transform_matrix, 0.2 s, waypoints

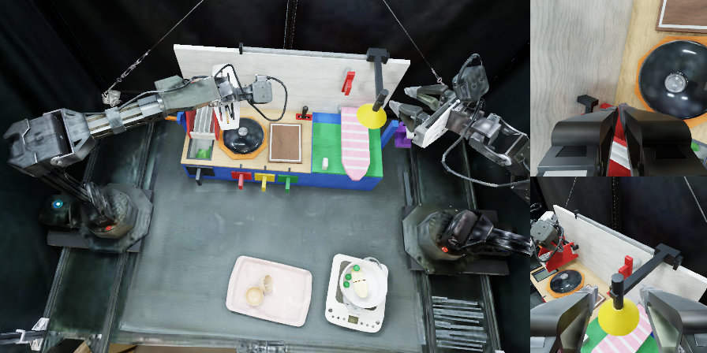R 198 -236 416, 68 67 -31, 70 -72 -2, 40. L 281 141 245, 49 -10 -86, -86 -18 -47, 0. Camera -230 26 990, 38 1 -93, 6 -100 1
right matrix: 0.234 0.698 0.677 0.198 0.205 -0.716 0.667 -0.236 0.950 -0.017 -0.310 0.416; gripper: 0.040
left matrix: 0.109 -0.863 0.493 0.281 -0.979 -0.179 -0.096 0.141 0.171 -0.473 -0.865 0.245; gripper: 0.000

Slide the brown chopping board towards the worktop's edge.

right matrix: 0.245 0.693 0.678 0.201 0.232 -0.721 0.653 -0.233 0.941 -0.003 -0.338 0.403
left matrix: -0.216 -0.875 0.434 0.288 -0.976 0.179 -0.125 0.102 0.031 -0.451 -0.892 0.236
